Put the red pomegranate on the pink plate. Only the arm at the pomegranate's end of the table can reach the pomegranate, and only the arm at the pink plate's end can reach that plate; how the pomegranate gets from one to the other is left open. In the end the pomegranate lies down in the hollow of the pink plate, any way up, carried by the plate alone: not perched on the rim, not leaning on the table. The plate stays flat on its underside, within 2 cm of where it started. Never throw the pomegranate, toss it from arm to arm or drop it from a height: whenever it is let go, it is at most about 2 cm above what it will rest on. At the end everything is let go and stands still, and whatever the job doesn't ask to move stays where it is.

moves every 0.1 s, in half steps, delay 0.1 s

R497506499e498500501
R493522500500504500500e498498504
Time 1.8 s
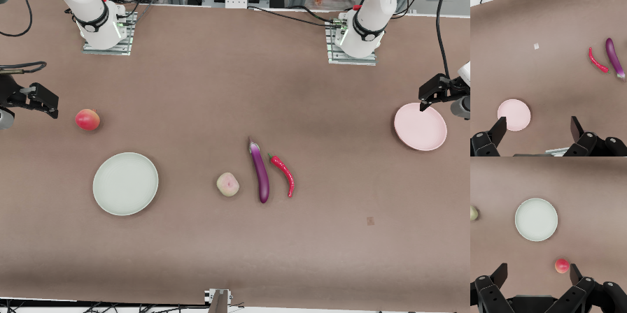C571 R395645318502600500400502491090e372591434 L615641323506600498403506524089e626588440

R483548499500508500500e495496510
R474580500500512500500e492494517
R462610508498516501500e489490524
R454634520498520501500e486488535
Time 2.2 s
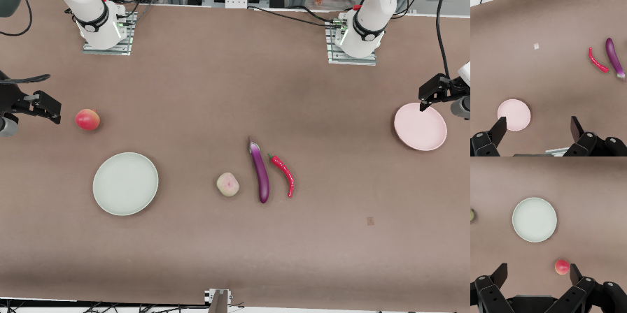C571 R393653317502600500400502494090e372591434 L615641323506600498403506524089e626588440

R445652540499524503500e484484546
R438664563499526503500e482482557
R433670585498526504500e480480565
R432672605497526502500e480478572
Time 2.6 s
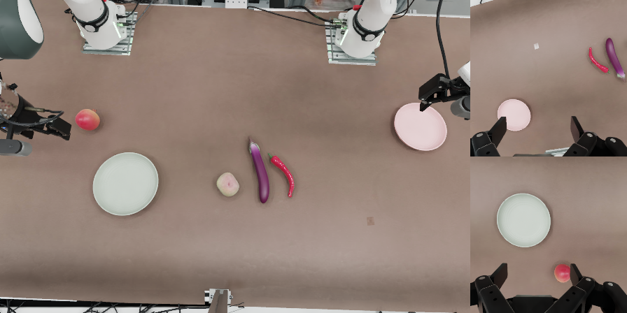C571 R386678319502600502400502505090e371590435 L615641323506600498403506524089e626588440

R433668626495526503500e480478577
R437662640495526503500e482480580
R442650651496526505500e484482579
R451634654496524505500e487484577
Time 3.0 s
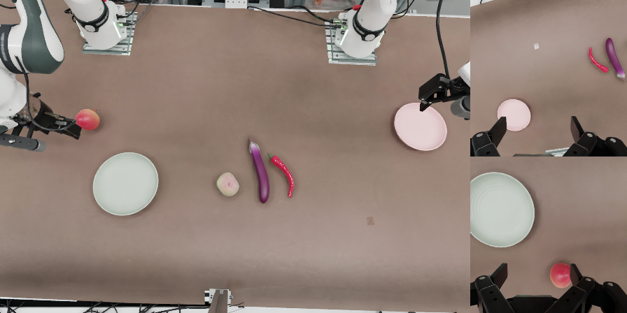C571 R376706334502600502402501518090e368589440 L615641323506600498403506524089e626588440

R459614652495522503500e488486574
R467592642495518503500e490488570
R473570626495516503500e492490566
R479546601494512502500e493490559
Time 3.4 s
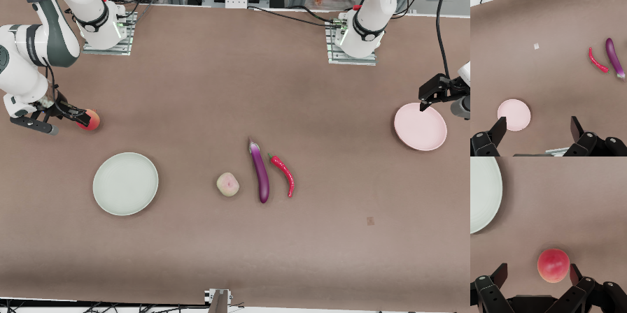C571 R370727355501600503404500529090e367588446 L615641323506600498403506524089e626588440

R486524571494508502500e494492551
R490502540494506502500e496494543
R493490519494504502500
R494484509494502502500
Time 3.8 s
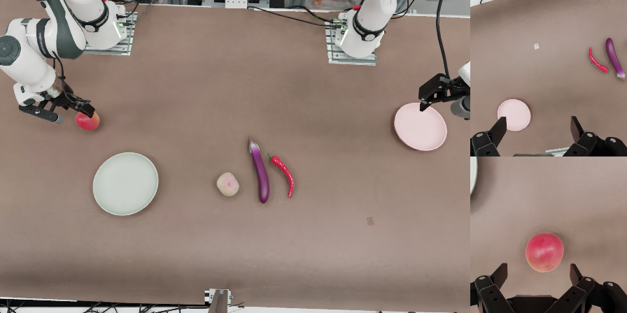C571 R369733365501600503405500532090e366587449 L615641323506600498403506524089e626588440

R494484506495502503500
R494486506495502503500
R494486506495502503500
R494486506495502503500
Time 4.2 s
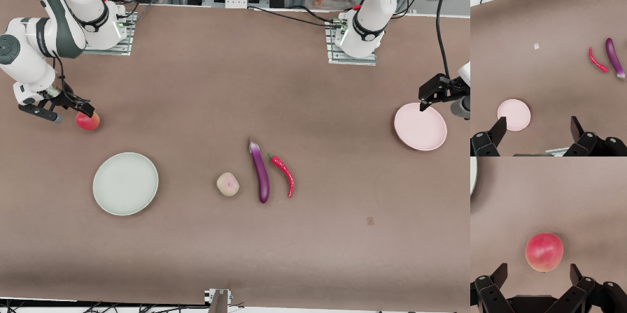C571 R369733365501600503406500533090e366587450 L615641323506600498403506524089e626588440

R494486506495502503500
R494486506495500503500
R494486506495500503500
R494486506495500503500
R494486506495500503500
R494486506495500503500
R494486506495502503500
R497488507
R497490507
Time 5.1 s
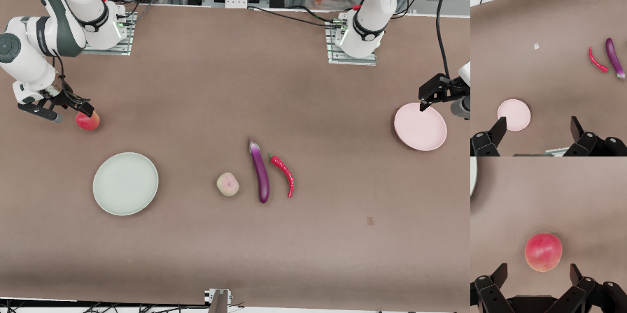C571 R368732365500600502406500533090e366587451 L615641323506600498403506524089e626588440

R498494504
R498496504
hold
hold
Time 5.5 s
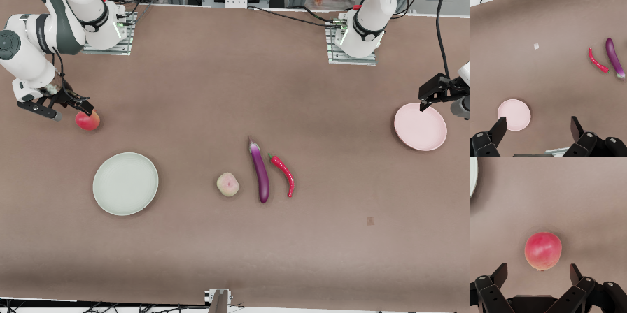C571 R368732366500600501406500533090e366587452 L615641323506600498403506524089e626588440

hold
hold
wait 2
R497514495
R494530490
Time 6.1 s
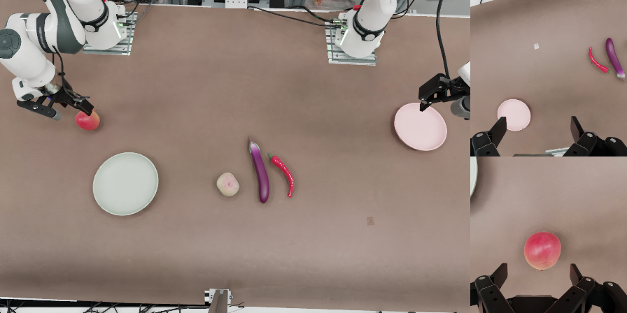C571 R368732366500600500406500534090e366587453 L615641323506600498403506524089e626588440

R494548487
R494562487
R495574489
R496580490
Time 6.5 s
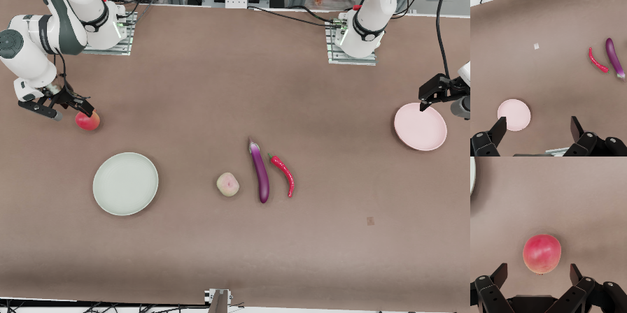C571 R368735365500600498406500534090e366587450 L615641323506600498403506524089e626588440

R496580490
R497580492
R497578492
R499578491
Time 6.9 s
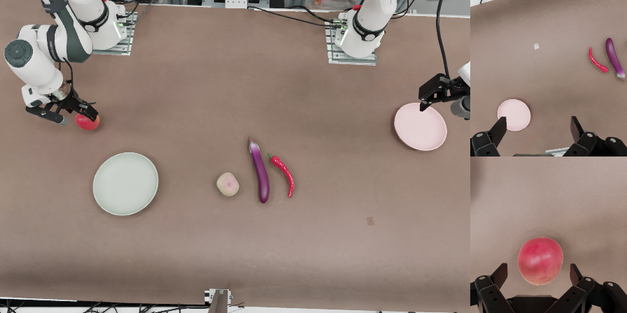C571 R367743365499600498406500534090e367589441 L615641323506600498403506524089e626588440

R498572489
R500566488
R500556486
R500546486
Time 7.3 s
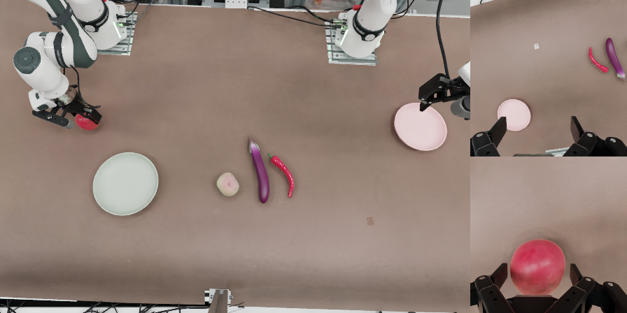C571 R367751366499600499406499534090e368591433 L615641323506600498403506524089e626588440

R499528484
R499512484
R499508484503500498460
R499508487503500498460
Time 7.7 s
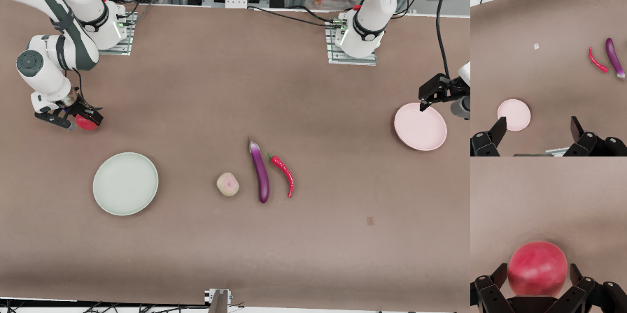C571 R367753366499600499406499533089e368592431 L615641323506600498403506524089e626588440

R498510489503500498460
R499510491505500497460
R499510491505500497460
R499510491505500497460
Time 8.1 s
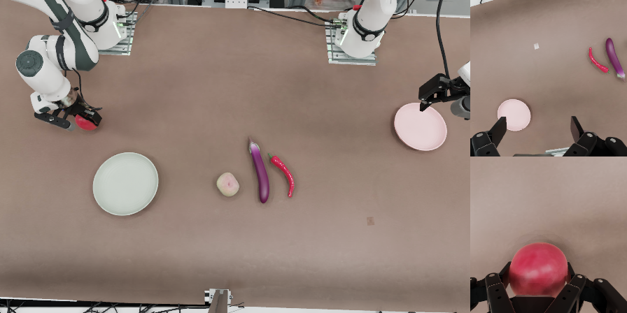C571 R367752365499600498406499534076e368592431 L615641323506600498403506524089e626588440

R499510491
R501510490
R500510493
R500512496
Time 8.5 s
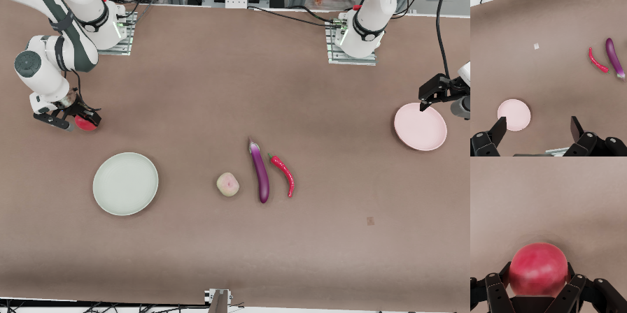C571 R367752365500600499406500534076e368592431 L615641323506600498403506524089e626588440

R501496502
R502478506
R513446506
R525414506
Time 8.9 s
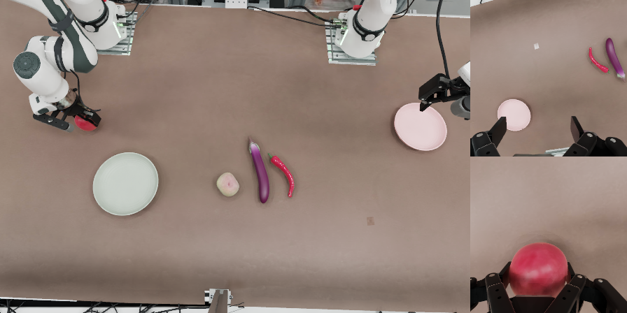C571 R367752365500600500406500534076e368592432 L615641323506600498403506524089e626588440

R556396507
R583390511
R595404515
R596420520
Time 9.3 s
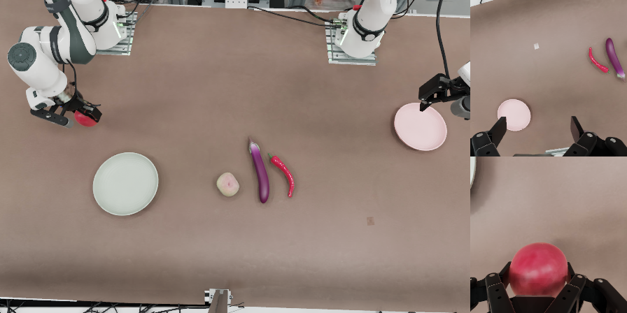C571 R374739364501600501406500533076e368588443 L615641323506600498403506524089e626588440

R578442519
R565456516
R539474513
R523484509
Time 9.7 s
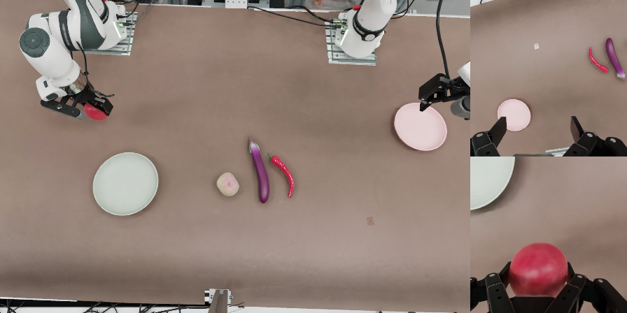C571 R386730366500600500405500532076e369587453 L615641323506600498403506524089e626588440

R512492507
R508494505
R508494505
R508494505
R508494505
R508494505
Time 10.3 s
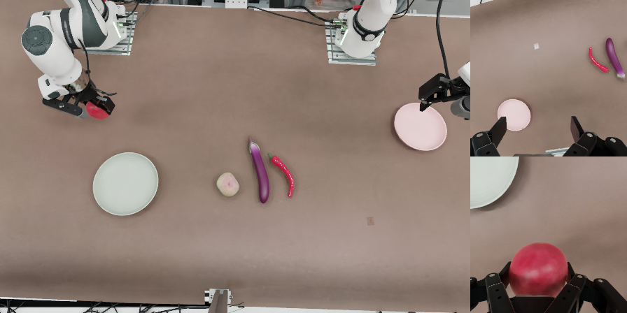C571 R387729366500600500405500532076e369586454 L615641323506600498403506524089e626588440

R509494504
R507494503
R503496501
hold
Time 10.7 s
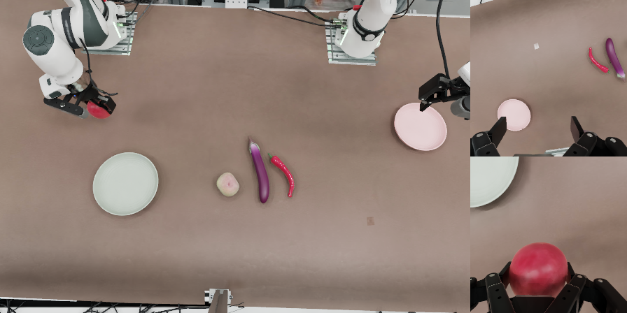C571 R388729367500600500406500533076e369586454 L615641323506600498403506524089e626588440

hold
R520500502500498500490 L492512505
R540500503500496500490 L483524511500498500500
R567502505500494500490 L470540519
R587504506500492500490 L459552526498496501500
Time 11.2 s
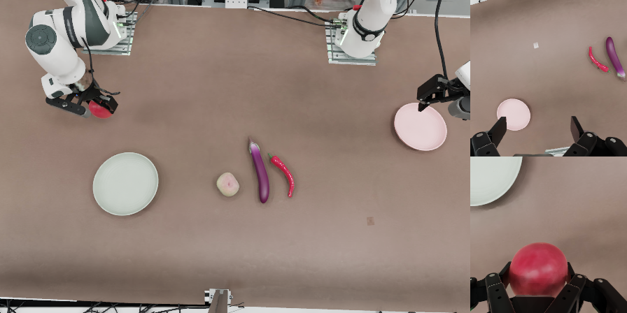C571 R391728367500600500405500532076e370586454 L615643323506600499403506525089e626588440

R597508507500492500490 L452558533498494501500
R579512504 L460544535497494502500
R579516502502496499490 L461542539497494502500
R583520500503494498490 L460540542495494503500
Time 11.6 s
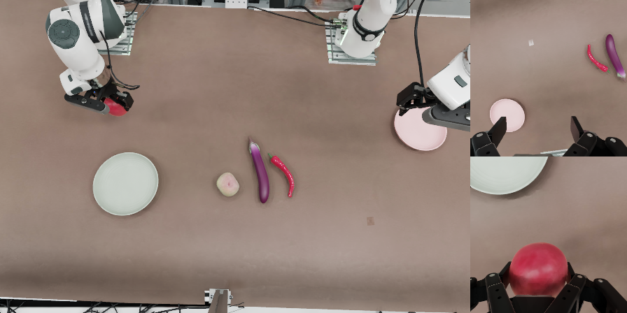C571 R404727369499600499404500529076e371586455 L609652325507600501403507523089e625588441

R594524499503494498490 L457546544496494505500
R581524496504494500490 L464538540496496505500
R584526498504494500490 L462540541496494505500
R588526496504494500490 L461542539496494505500
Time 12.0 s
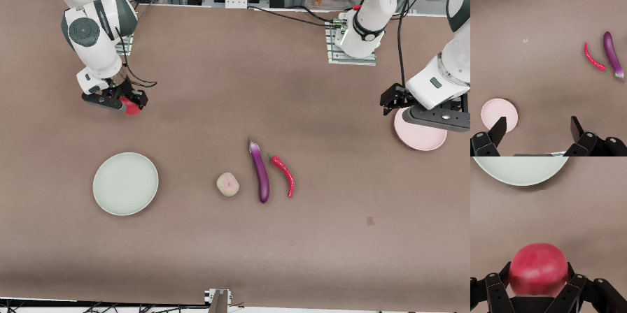C571 R415728370500600498403500525076e374587452 L604659329506600501403506522089e625587445

R596526498504492500490 L455548541495492503500
R582526498504494500490 L461538536497494502500
R582526498503492501490 L461540539497494502500
R583526497503492501490 L459542540496494505500
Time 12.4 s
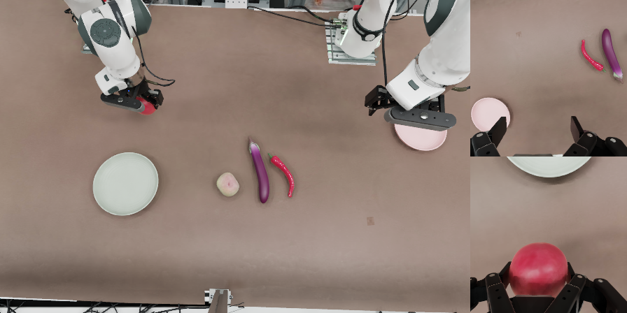C571 R428728371501600499403501522076e377588448 L599666333506600501402506520089e624587447

R593526498502490503490 L455546541496492505500
R578526496502492503490 L464538537496494505500
R579528495502490503490 L463538538496494505500
R583528492502490503490 L461540539496494505500
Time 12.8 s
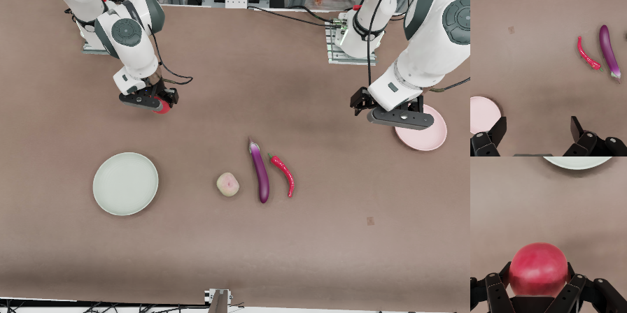C571 R440729372501600499402501519076e380589444 L593673336505600501402505518089e624587448

R591528494502488503490 L457544541496492505500
R577528494502490503490 L464536537495494503500
R581530493501490502490 L463536538495494503500
R584530494501490502490 L461538536496492505500
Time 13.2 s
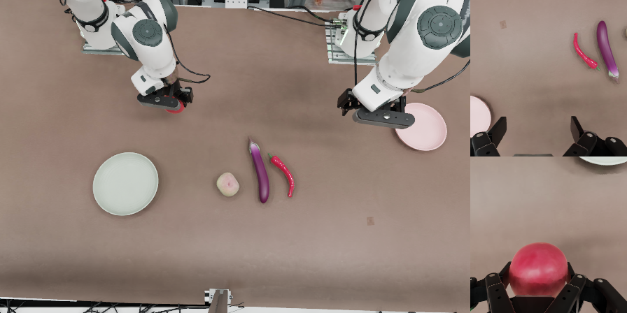C571 R452729373501600500401501515076e384591439 L588681340505600501401505516089e623587449

R594530495499490503490 L456544540496492505500
R579528495500492504490 L465534534498492504500
R584530494502492503490 L463536535498494504500
R586530493501492502490 L460540535498492504500
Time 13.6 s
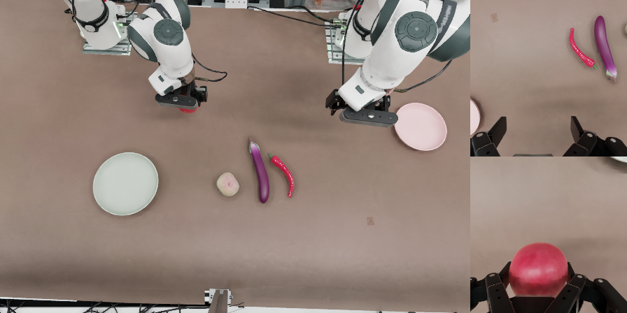C571 R464730374501600500401501511076e389594435 L583688344504600501401504514089e622587449

R594532492501490502490 L456546535496492505500
R580532492499492503490 L463540531498494504500
R584536494499492503490 L461542532498494504500
R588538494499494503490 L458546531498492504500
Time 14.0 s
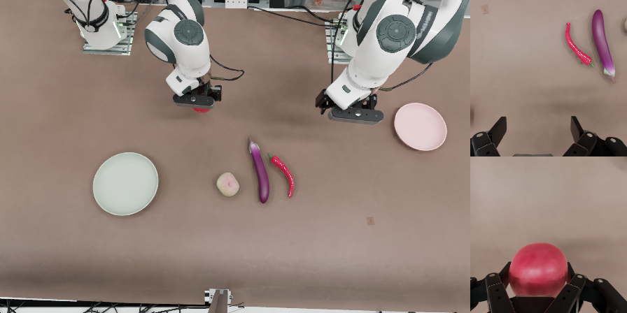C571 R476731375501600500400501508076e394597430 L578694348504600501401504512089e622587450

R596540494501492502490 L453552530498492504500
R580540492501494502490 L459546526498494504500
R572560490501494502490 L455550526499494506500
R565580490 L455552526499494506500
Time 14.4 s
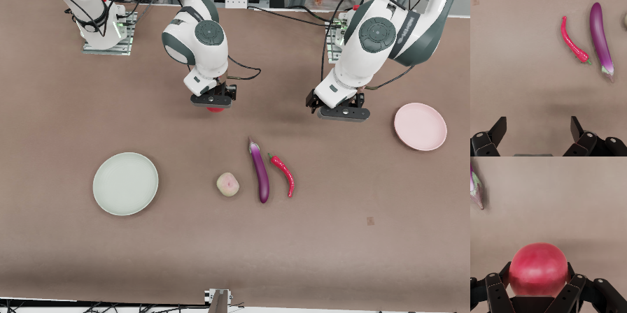C571 R487732376501600500400501505076e400602426 L573701352504600500401504510089e621587449

R565598490499494503490 L450558529500492504500
R552588488 L459546526500494504500
R541586486 L462540522500492504500
R529584482 L467534519500492504500
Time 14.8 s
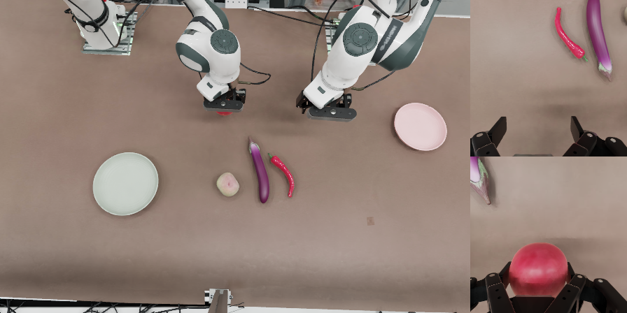C571 R495741377500600501400500503076e406608422 L568709355503600500400503508089e619587447

R519574481 L470528517499492506500
R515568483 L472524515499492506500
R512556485 L477518512499492506500
R513548487 L481514512500492504500
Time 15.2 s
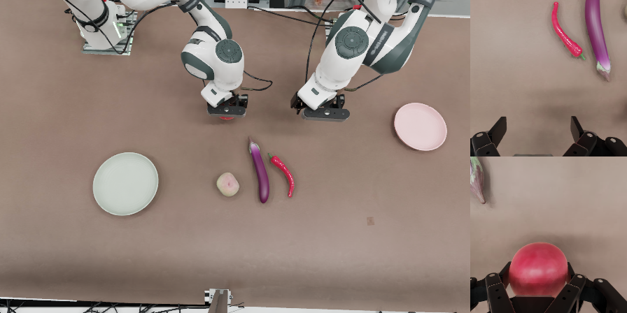C571 R496748377499600502400499503076e409613419 L565713357502600500400502506089e619588445

R511540488496498498514 L485508510499494503500
R511534488496498498514 L487504506499494503500
R511532488496498498514 L487502506
R511530488496498498509 L489502505
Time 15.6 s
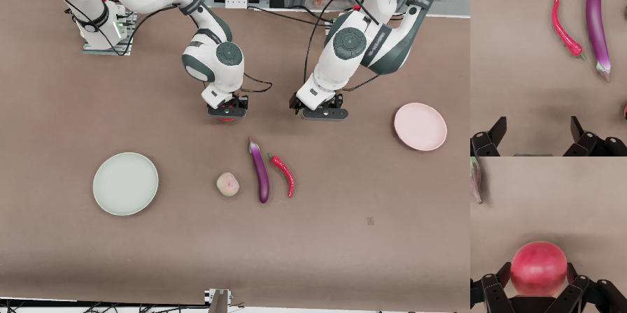C571 R496749376499600502400499503085e410614418 L564714357502600501400501504089e618588444

R510532489 L489502505
R510532489 L489502505
R508532490 L489502505
R508532490 L490502506
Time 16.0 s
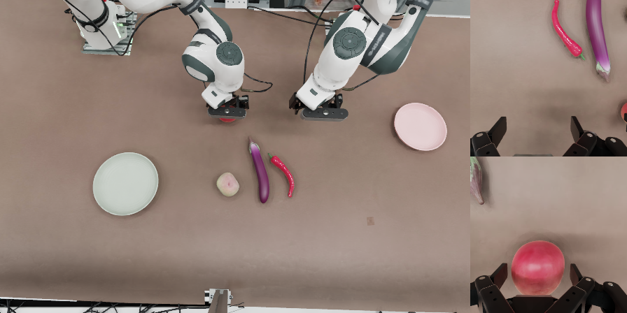C571 R496749376499600502400499503090e410614418 L563714357501600500400501503089e618588444

R508532490 L493502504
R508532490
R508532490
R508500490 L483502506
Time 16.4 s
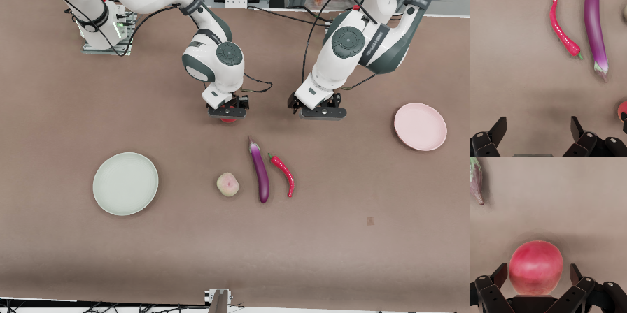C571 R497750376499600501400499503090e410614418 L562714358501600500400501502089e618588444

R507462493 L466506510
R506454494 L466506510
R497428499 L449510513
R488408508 L438510514
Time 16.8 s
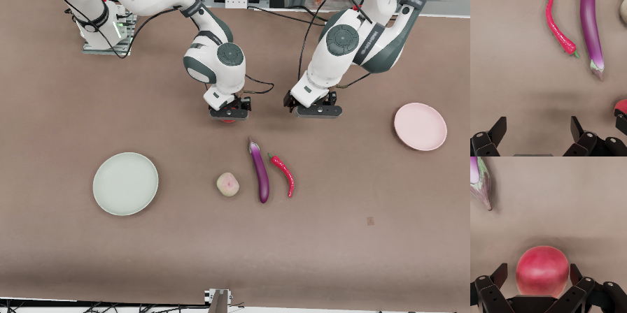C571 R499749374501600500400501503090e410614418 L559715360500600500400500502089e617588444

R481394512 L426512514
R457394518 L416512513
R432404524 L412512511
R416422528507500503500 L418512505
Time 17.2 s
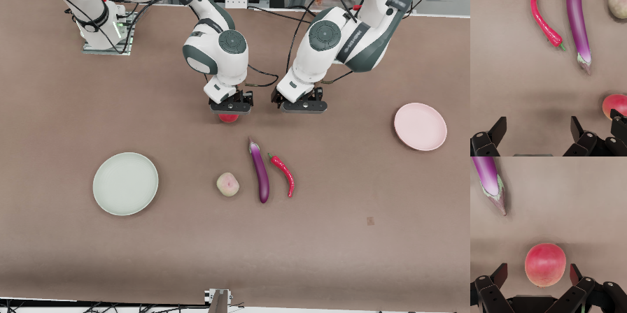C571 R499736372501600497400501503090e407609421 L548717365499600501400499501089e615589442

R394442534507500503500 L418514502
R383454539508498502500 L418514502
R378462542507498500500 L420514501
R377462541506498498500 L418514502
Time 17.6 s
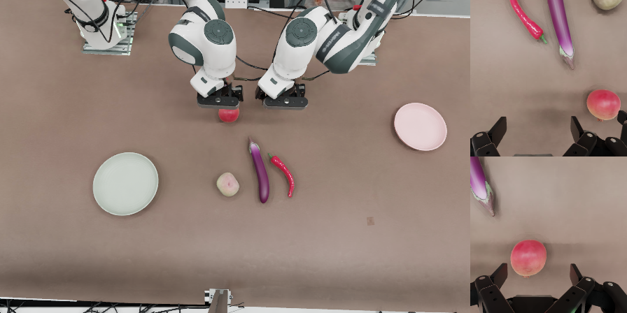C571 R489729373499600498400499504090e400602426 L536719369499600501400499501089e612591437

R378462540 L417514503
R383464539 L417512503
R383464539 L416512502
R382464537 L416512502
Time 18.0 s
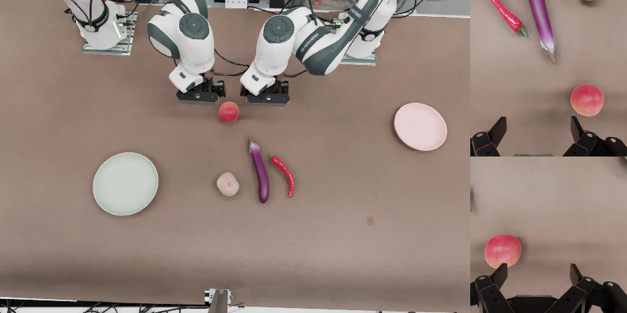C571 R474725375499600500400499504090e392595433 L524721372499600501400499501089e607594432

R383466536 L418512502
R382466535 L418514502
R384466534 L419514504
R390468532 L425512501
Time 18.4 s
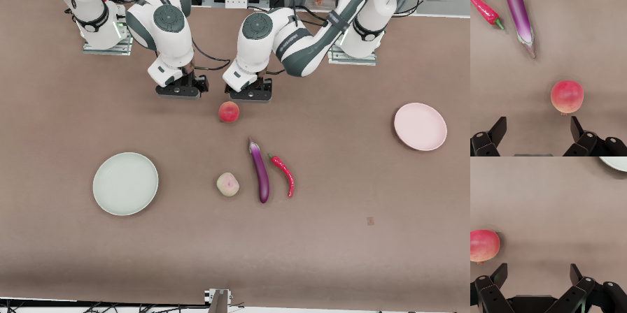C571 R460722378499600500400499503090e385591442 L511723376498600501400498501089e602597428

R414474529 L445508495498502494500
R423478528 L462514489498502494500
R433480526 L476518485498502494500
R438484525 L485520484498502494500
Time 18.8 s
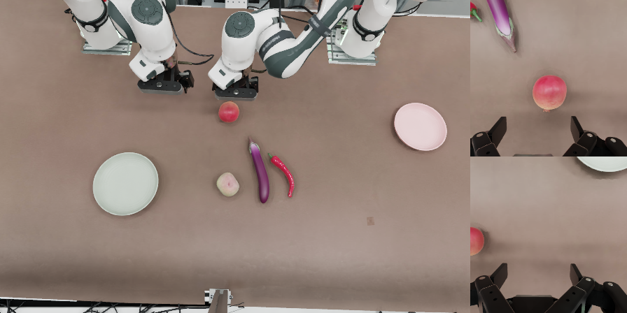C571 R449718379499600500400499503090e379588450 L502726379497600501400497502089e597601424

R441484523 L487520483497502495500
R448486523 L488518481497502495500
R453486523 L488514481495502496500
R457486522 L489512479495502496500
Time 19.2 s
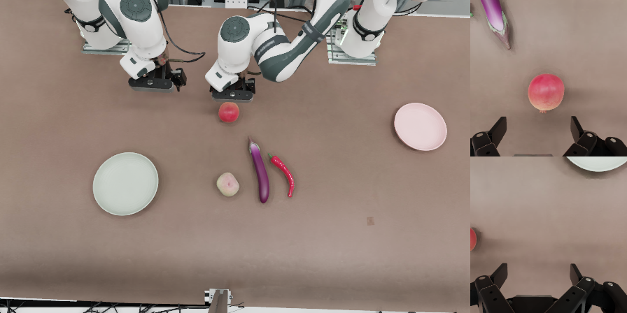C571 R444717380499600499400499503090e377587454 L500729380498600503400498502089e595603422

R459488521 L488510477495500496500
R459488521 L488510477495500496500
R462488522 L489510476493502497500
R466490521 L492506477493502497500
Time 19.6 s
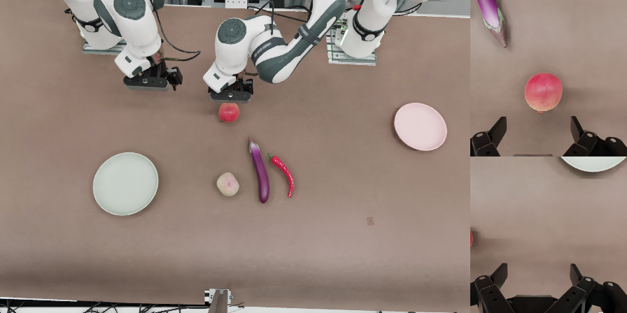C571 R441717380499600499400499503090e375587456 L499731380499600503400499502089e594605421

R472490523 L494502475493502497500
R476492522 L497500476493502497500
R478492521 L497498473493502497500
R478492521 L498498475493500497500
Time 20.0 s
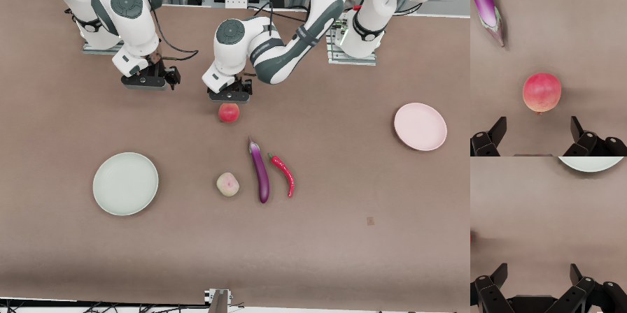C571 R440716380499600499400499503090e375586457 L498732380499600503400499502089e593605420

R480492520 L498498475493500497500
R480492520 L498498475495502496500
R480492520 L498498475495502496500
R480492520 L498498475495502496500
R480492520 L499498477495502496500
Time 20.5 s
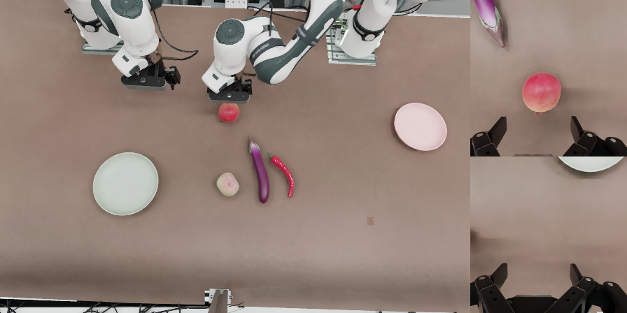C571 R440716380499600499400499503090e374586458 L498732380499600503400499501089e593605420

R479492518 L501498476495502496500
R483492513 L501498476495502496500
R492494510 L501498476495502496500
R497498507 L501498476495502496500
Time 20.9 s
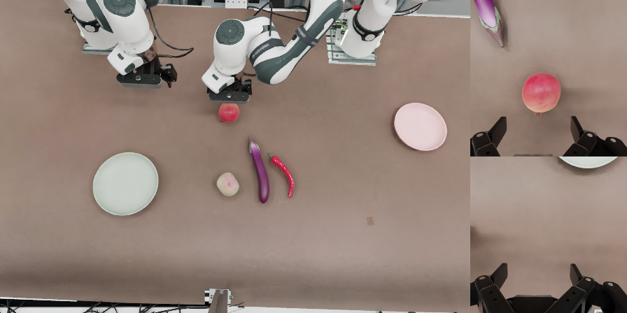C571 R437715382501600500400501503090e373586461 L498732380499600503400499501089e593606420

R500500504 L499498477495502496500
R502502503 L500498481
R502502503 L502500489
R502502503 L503500493
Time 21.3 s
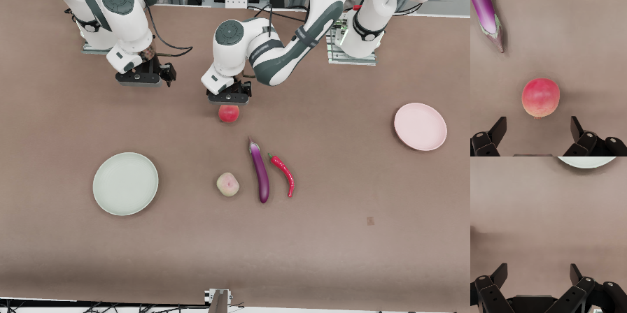C571 R437715382501600499400501503090e372586462 L498732378499600501400499502089e593606420

R502502503 L504498495
R502502503 L504498495
R502500503 L504498495
L504498495
L506498494
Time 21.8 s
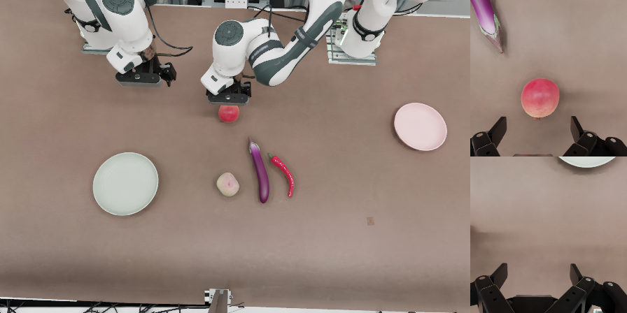C571 R437715383501600500400501503090e373586462 L497732378499600501400499502089e593606420

L504498495
hold
hold
L499514491
